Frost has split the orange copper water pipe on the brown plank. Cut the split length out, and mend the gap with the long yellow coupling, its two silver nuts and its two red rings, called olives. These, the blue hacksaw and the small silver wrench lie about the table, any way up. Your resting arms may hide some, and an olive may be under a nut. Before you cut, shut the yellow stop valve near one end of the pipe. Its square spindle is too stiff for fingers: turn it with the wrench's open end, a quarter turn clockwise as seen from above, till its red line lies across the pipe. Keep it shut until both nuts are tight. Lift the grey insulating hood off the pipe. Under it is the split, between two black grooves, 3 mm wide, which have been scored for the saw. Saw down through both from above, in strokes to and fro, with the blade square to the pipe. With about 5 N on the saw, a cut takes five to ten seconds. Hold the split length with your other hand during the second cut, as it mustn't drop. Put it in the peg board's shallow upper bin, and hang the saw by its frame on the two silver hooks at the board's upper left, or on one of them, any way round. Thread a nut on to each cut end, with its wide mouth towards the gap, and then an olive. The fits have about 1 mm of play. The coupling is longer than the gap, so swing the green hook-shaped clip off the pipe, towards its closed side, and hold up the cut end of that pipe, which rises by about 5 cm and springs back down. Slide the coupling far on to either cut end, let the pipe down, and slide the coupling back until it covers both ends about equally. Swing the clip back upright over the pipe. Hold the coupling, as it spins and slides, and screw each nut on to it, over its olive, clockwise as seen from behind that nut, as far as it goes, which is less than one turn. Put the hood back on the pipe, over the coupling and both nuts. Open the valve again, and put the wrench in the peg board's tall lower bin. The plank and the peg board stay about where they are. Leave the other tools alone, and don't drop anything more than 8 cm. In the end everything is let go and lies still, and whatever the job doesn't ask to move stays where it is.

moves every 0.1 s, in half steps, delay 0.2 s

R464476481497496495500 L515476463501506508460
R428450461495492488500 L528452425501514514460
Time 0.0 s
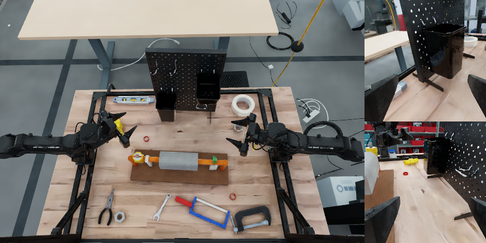C563 R547717349409520536536496593080 L439714363575515565563513424080

R410432455493490489500 L535436407503516515464
R412440456494490485500 L534438409502516517483
R422444456493492486500 L532446417504514517494
R432450462495492488500 L527452426504512514500
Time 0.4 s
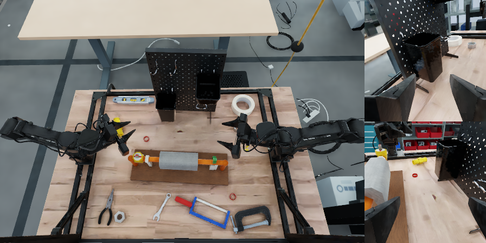C563 R534709342409529530531497595080 L444704349579521558554520418036

R440462469496492483500 L525460435505518519500
R445462470494490482500 L524464439507524524500
R458474476494490482500 L518478453508524522500
R470488483494492482500 L514488465508520519500
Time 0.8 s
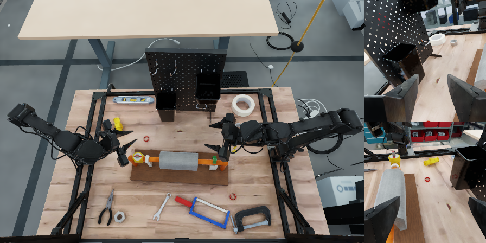C563 R520699335411539524525498597080 L450695334582530550542529414033

R476494488496494483500 L510496472506520518500
R475496487496494483500 L510500472506520515500
R474500484496494483500 L510504472507520516500
R476504485496494483500 L510506472507520516500
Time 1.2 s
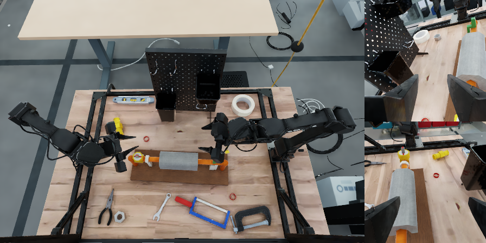C563 R514697331416551517520499598080 L453693327584539539524538411033

R477508487497494485500 L512510473507520516500
R478512489498494483500 L510516475507520516500
R478512489498494483500 L509516474507520516500
R478514489497496485500 L509518476509520515500
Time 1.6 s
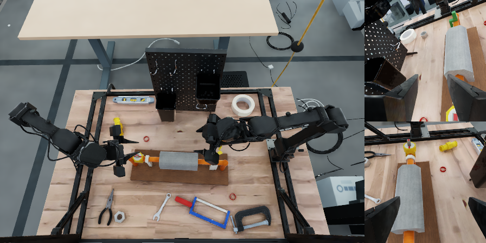C563 R509698328422561513516500599080 L455695322583547529507544410033

R479518488497496485500 L509520476509520515500
R480518489497496482500 L508520478509520515500
R480516489498496483500 L508520478509520515500
R479516488498496483500 L508520478509522515500
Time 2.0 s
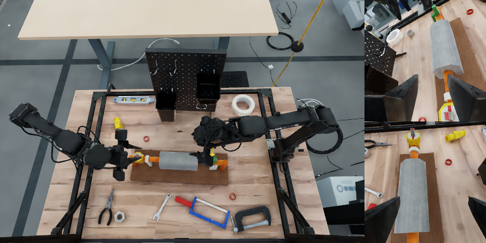C563 R505701326429569509513500599080 L457698317581555520489549413033

R480518489498498483500 L508522478509520515500
R480518489498498483500 L508522478509520515500
R480518489498498483500 L508522478510520513500
R480518489498496483500 L509520479510520513500
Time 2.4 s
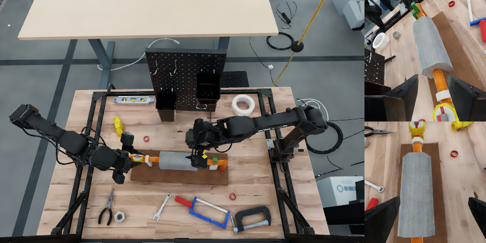C563 R501705324437578507511500599080 L458702313577562512472551419033

R482518488500498484500 L507522479510522513500
R482516488499498486500 L508520478510522513500
R483516489499498486500 L508520478510520513500
R487512494499498489500 L508520478510520513500
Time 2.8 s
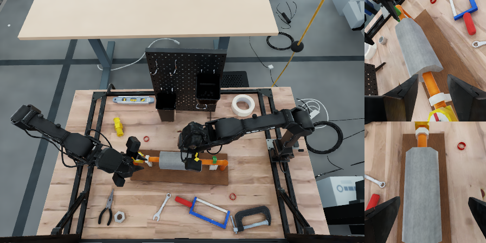C563 R497708321446584505509500600080 L460707309573569505456552427033

R491508495499498492500 L507522479510520513500
R493506496501500493500 L508522478508520512500
R494506498499500494500 L508522478508520512500
R493504496499500494500 L506522477510520513500
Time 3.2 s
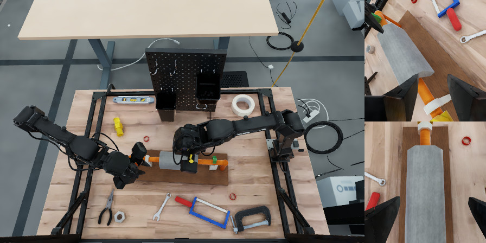C563 R495710320453588504508500600080 L461711304566575500441552438033

R494504495 L508520478510520513500
R493506496501500496500 L507518479508520512500
R493506496499498494500 L507520479508520512500
R495506496501498493500 L506520477508520512500
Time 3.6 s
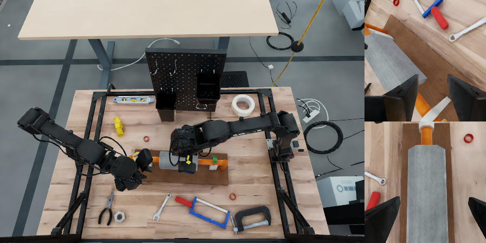C563 R494711319456590504508499600080 L463715300559581497429550450033

R494506498501500493500 L508522478508520512500
R494504498 L508522478510520510500
R493506496499500494500 L507522479510520510500
R493508496501498493500 L507522479508520512500
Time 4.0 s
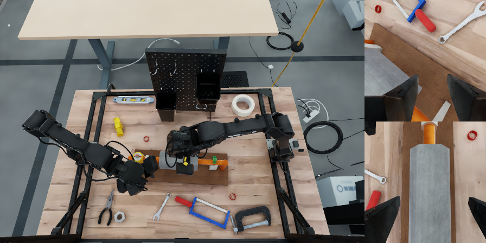C563 R492713318460591504508499600080 L464719296552585493419546463033

R494506498501500493500 L507522479508520512500
R494504498 L505520478508520512500
R498504496 L507522479508520512500
L508520478508520512500
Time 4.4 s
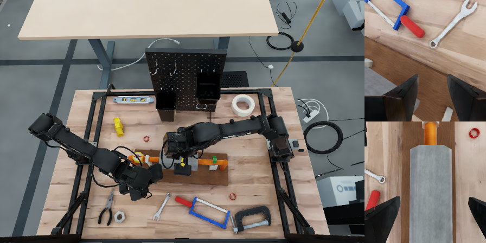C563 R491714318463593504508498600080 L465723292543590492412541477033

L507522479510520510500
L507520479510518510500
L507520479507518511500
L507520479507518511500
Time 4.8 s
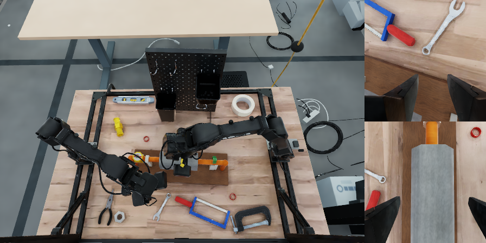C563 R491714317464593504507498600080 L467727288535593492406534492033

L507520479508520512500
L505520478508520512500
L505520478507518511500
L507520479507518511500
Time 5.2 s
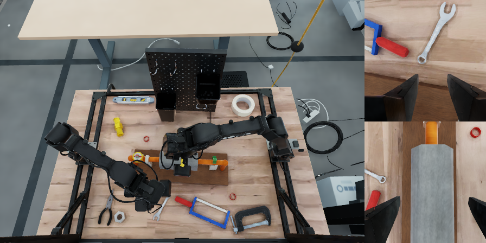C563 R491714318463593504508498600080 L468731284526596493404527506033

L507520482507518511500
L505520481507518511500
L505512488505510507500
L505510488503510505500
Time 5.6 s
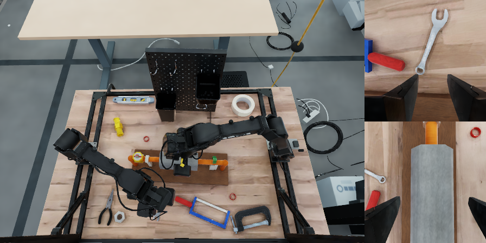C563 R491714318463593504508498600080 L469735280518598494404519519033

L504512485502512507500
L504514485504512508500
L503514487504512508500
L503512490505510507500
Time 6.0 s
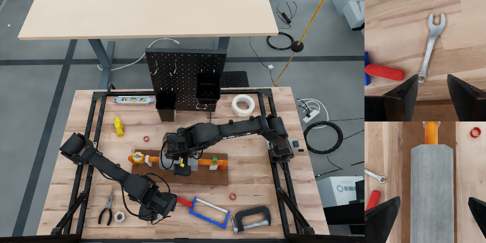C563 R491714318463593504508498600080 L470737278513599495405514527033

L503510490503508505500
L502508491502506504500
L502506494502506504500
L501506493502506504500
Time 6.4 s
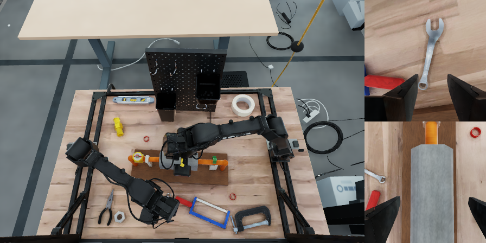C563 R491714318463593504508498600080 L471739276508600497406509533033

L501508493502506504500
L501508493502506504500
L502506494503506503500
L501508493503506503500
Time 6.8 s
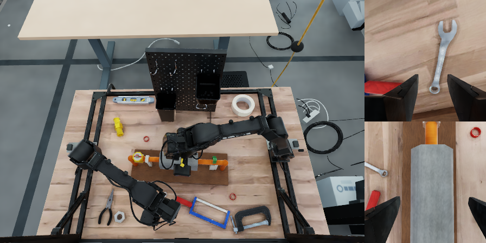C563 R491714318463593504508498600080 L471740274505600498407506537033

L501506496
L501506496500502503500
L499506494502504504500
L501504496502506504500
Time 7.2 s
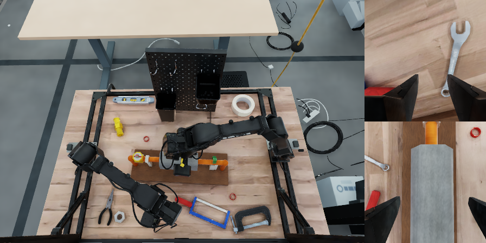C563 R491714318463593504508498600080 L472742273504600499409504540033

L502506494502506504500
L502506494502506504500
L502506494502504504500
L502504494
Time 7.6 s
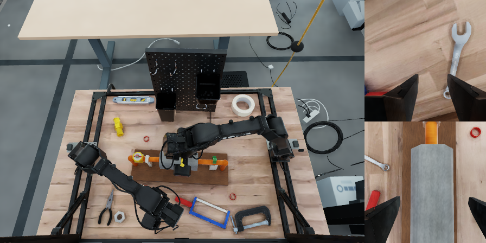C563 R491714318463593504508498600080 L472743272501600500410501543033

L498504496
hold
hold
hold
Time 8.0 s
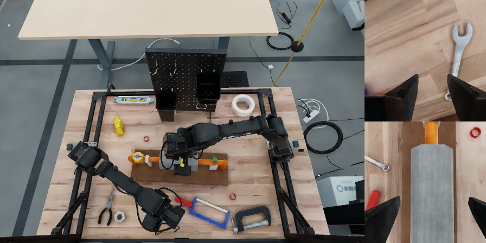C563 R491714318463593504508498600080 L472743271499600500411499545033

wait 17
R500512500 L493498502500502500500
R503524500498498499500 L483494504
R506528499 L479494506
R504526501 L485498506
R500528500 L490498502
R500528500 L489500501502502501500
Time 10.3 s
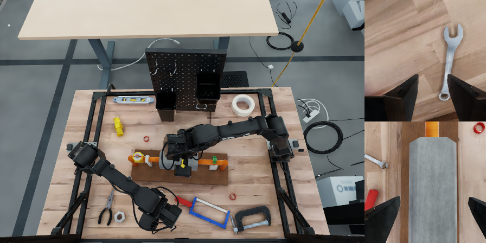C563 R492719318464593503507499600080 L469743272499600500411499546033

R500528500 L489500504
R500530500 L489502504
R498530499 L489500504
R499516502 L489500504
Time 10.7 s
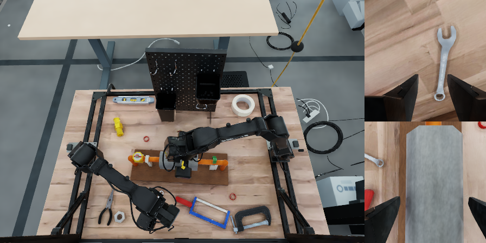C563 R492724318464593503507499600080 L467742273499600501411499546033

R502508501 L490500502500502500500
L490500502
L490500502
R500498500499500502472 L492500504
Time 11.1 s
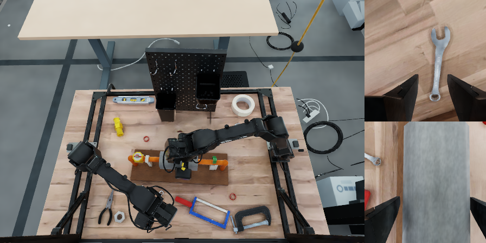C563 R492727317464593503507499600080 L465742274499600501411499547033

R500498500499500502472 L492500504
R502502501500500500483 L492500504
R502500501500500500487 L490500502
R501492498501500498487 L493500502
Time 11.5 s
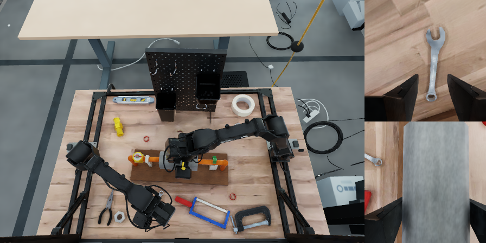C563 R491727317463593503507500600066 L464742274499600501412499547033

R501482498500500500487
R500478500
R500480503
R502480501
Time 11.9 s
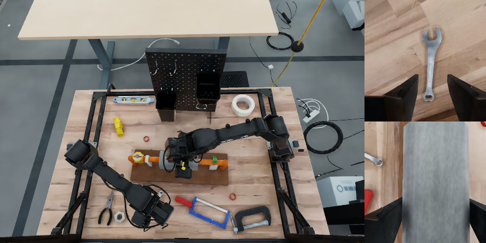C563 R492725317463593503507500600066 L463742275499600501412499547033

R501482498
R500484500
R500486500
R500488500
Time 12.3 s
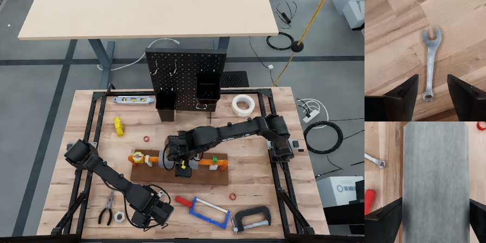C563 R492722318463593503507500600066 L463742275499600501412499547033

R501492498
R500490497
R502492501
R502492501
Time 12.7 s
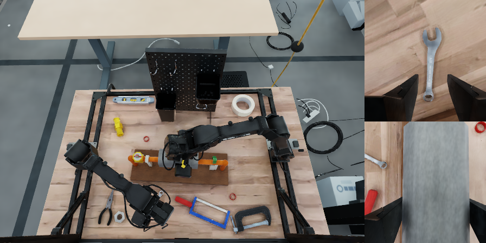C563 R492719318463593503507500600066 L463742275499600501412499547033

R500494500
R500494500
R498490499
R501492498
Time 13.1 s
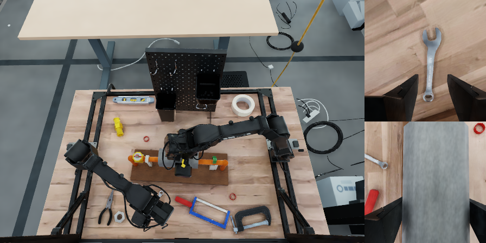C563 R492718318463593503507500600066 L463742275499600501412499547033

R501492498
R500490500
R500490500
R500492500
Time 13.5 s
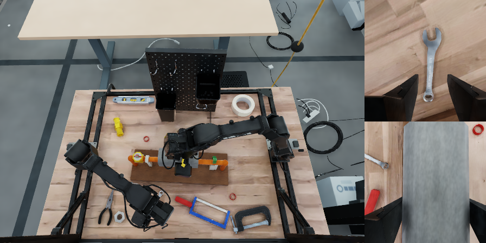C563 R492716318463593503507500600066 L463742275499600501412499547033

hold
hold
hold
hold
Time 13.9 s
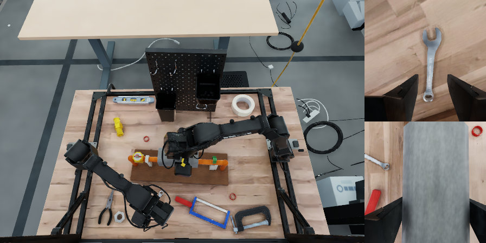C563 R492715318463593503507500600066 L463742275499600501412499547033

L501512498
L497526497498502499500
L498530499
L500530497
L501528498
L500528500
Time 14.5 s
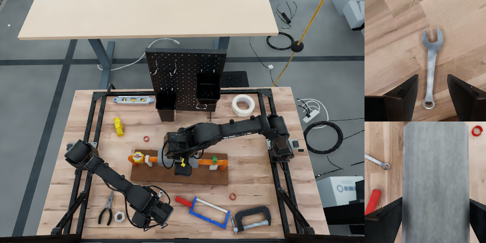C563 R492715318463593503507500600066 L463747274500600500412500547033

L500526500
L500524500
L500522500
L499516502
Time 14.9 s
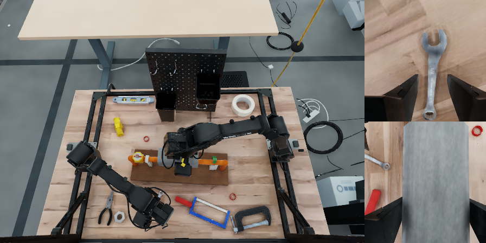C563 R492715318463593503507500600066 L463752274500600500412500547033

L499506502
hold
hold
hold
